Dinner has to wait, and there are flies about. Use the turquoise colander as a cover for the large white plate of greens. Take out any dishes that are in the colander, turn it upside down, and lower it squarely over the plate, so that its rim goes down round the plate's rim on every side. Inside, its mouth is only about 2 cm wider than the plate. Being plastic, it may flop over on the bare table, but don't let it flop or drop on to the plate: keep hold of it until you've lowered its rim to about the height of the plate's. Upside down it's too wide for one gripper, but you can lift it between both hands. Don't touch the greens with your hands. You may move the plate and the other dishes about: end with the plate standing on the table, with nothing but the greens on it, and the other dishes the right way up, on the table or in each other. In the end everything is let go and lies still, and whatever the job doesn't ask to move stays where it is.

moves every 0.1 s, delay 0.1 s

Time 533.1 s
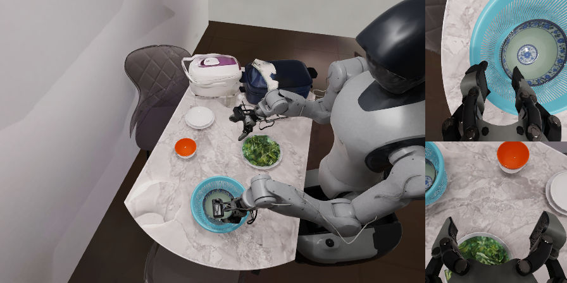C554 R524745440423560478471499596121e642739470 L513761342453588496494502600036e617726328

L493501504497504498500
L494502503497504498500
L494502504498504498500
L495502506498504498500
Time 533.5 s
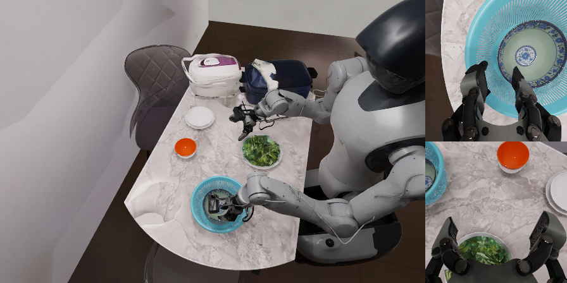C554 R524745440423560478471499596121e642739470 L510762343454589495500506600036e614724327

L496501505499503499500
L498501503
hold
hold
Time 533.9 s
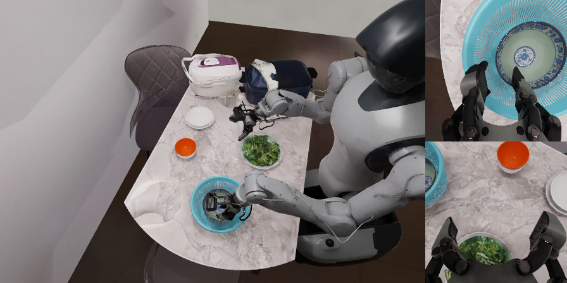C554 R524745440423560478471499596121e642739470 L509762344455589495502507600036e612723327

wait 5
L498515501504500500500
L496529501508500499500
L500526498505499498500
L500525497505499498500
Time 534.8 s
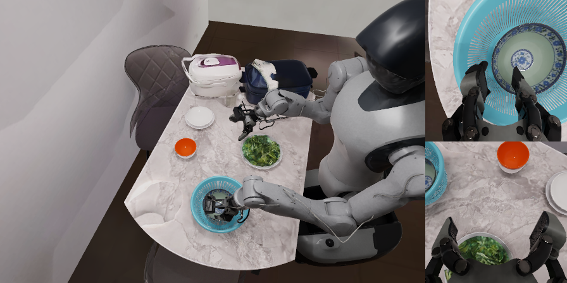C554 R524745440423560478471499596121e642739470 L508769344456590501503500600036e613723328

L497530500508500499500
L501530497506499499500
L503522498
L502512504508500499495
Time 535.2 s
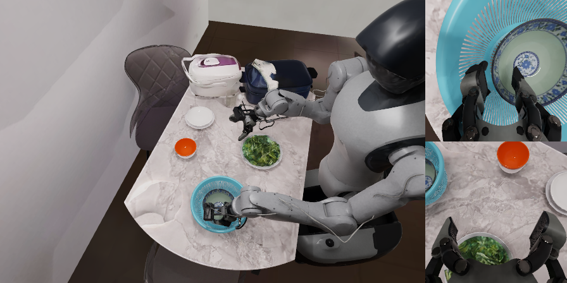C554 R524745440423560478471499596121e642739470 L507778344455589507503493600036e613724328

L502507508516500499495
L502504506518499499491
L503505505518499498493
L502505505518499499490
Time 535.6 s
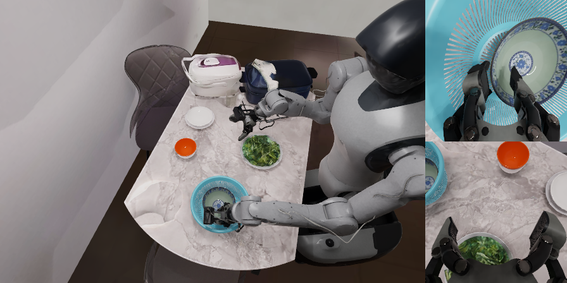C554 R524745440423560478471499596121e642739470 L507780348456586526504473596028e614724328

L501504505518499499494
L501503503510499499476
L501502499503499499479
L500499500500500500490
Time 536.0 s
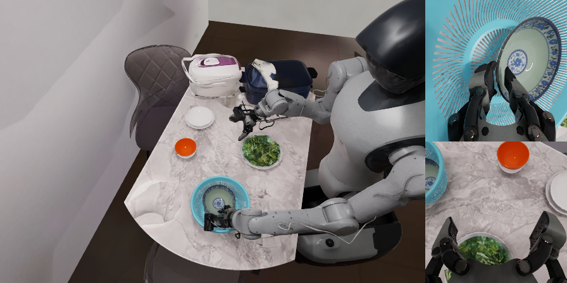C554 R524745440423560478471499596121e642739470 L507781351456580542503455589004e614724328

hold
hold
hold
L500493499
L500485499
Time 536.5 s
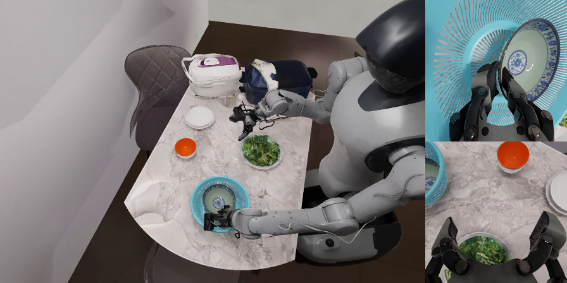C554 R524745440423560478471499596121e642739470 L508780350457580541502455589003e614724328

L499470499
L498460499
L497455499505499502498
L496455499509499502498
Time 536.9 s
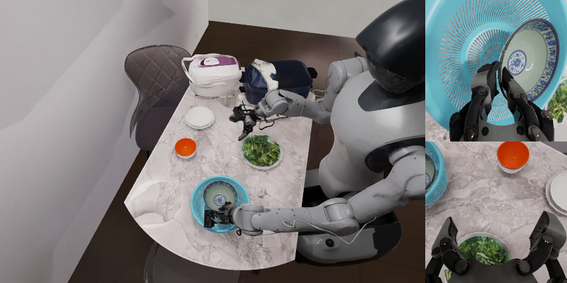C554 R524745440423560478471499596121e642739470 L508770351458580542502454589003e614724327

L496454498510499502498e495494486
L496454498510499501498e494493483
L497472497504500501498
L497488498
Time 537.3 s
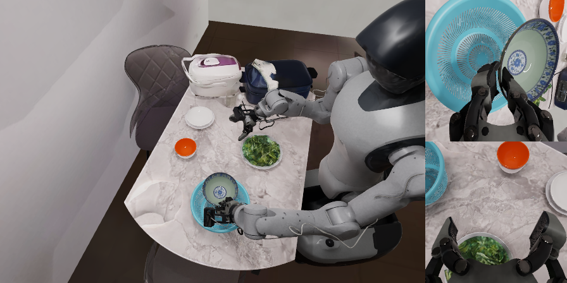C554 R524745440423560478471499596121e642739470 L508754351457574552502443582003e612722323

L499497499
L499498499
L499498498
L499498498
L499498499
L499498500
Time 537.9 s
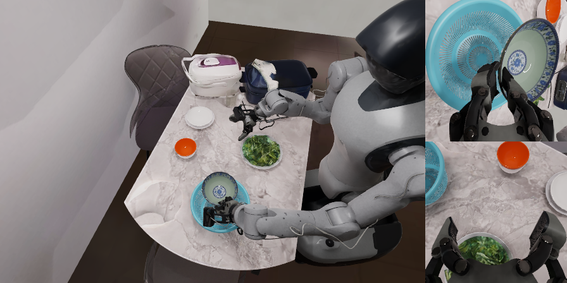C554 R524745440423560478471499596121e642739470 L508752351457574552502443582003e612722323

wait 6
L514500495
L528500489
L537504486
L527505490e524506476
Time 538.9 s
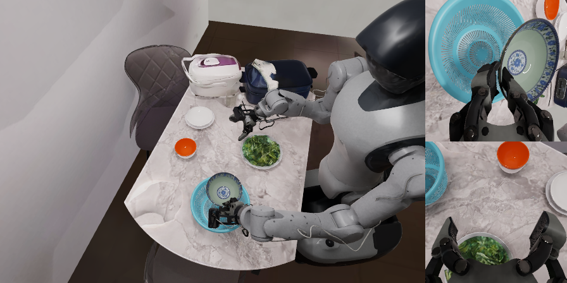C554 R524745440423560478471499596121e642739470 L514751348456573552503443582003e617725320

L526504491500500498498e524503470
L533505487498501498498
L538505487
L527504491
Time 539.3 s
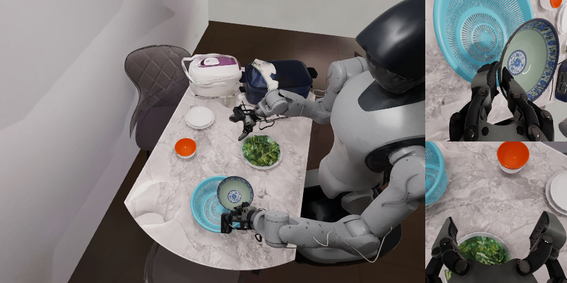C554 R524745440423560478471499596121e642739470 L527751344457574552502443582003e629727310

L527503490500500498498e525496474
L532503489e531493467
L538506484497500498498
L528506490
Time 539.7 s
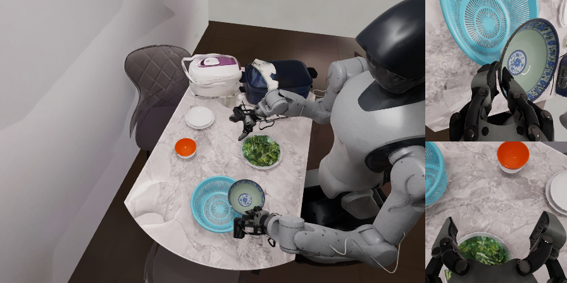C554 R524745440423560478471499596121e642739470 L537751340458574552501443582003e639726303

L527504490
L532504489e533487475
L538506486500500498498e539482469
L529507488498501497498
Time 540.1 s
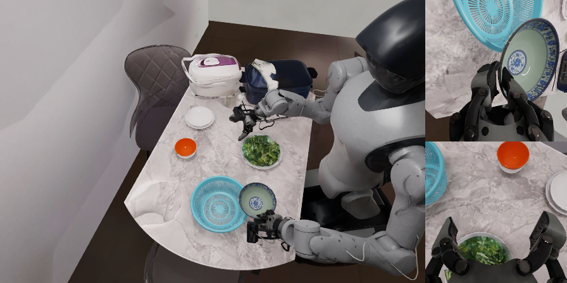C554 R524745440423560478471499596121e642739470 L548751336458574552501443582003e650724297

L526512490
L529516490
L534521488499499498498e537484488
L524515492e524484486
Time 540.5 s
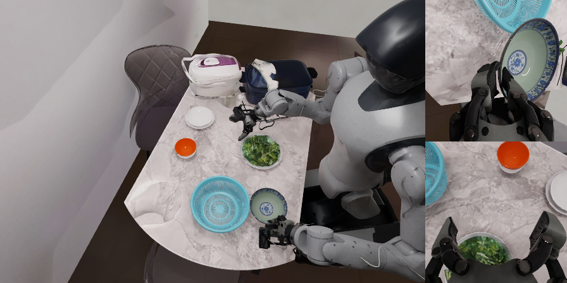C554 R524745440423560478471499596121e642739470 L559755332459576551501444583003e662721293

L519521493
L517529494
L515527494
L511529496
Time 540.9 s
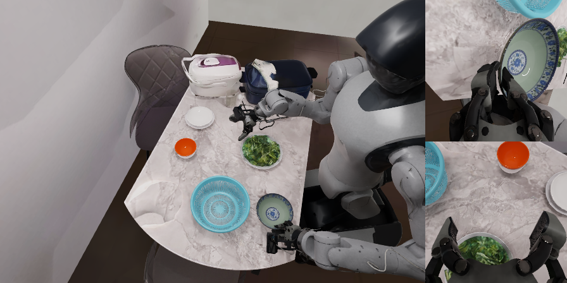C554 R524745440423560478471499596121e642739470 L566765329460577550500445584003e670717291

L506534498
L507531499
L506529501
L502531500
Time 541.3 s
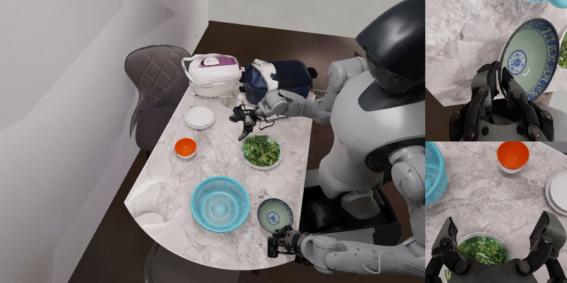C554 R524745440423560478471499596121e642739470 L567775328459576550500445584003e672718293

L503528501
L502519501
L501509501500500499534
L501505500500500499534
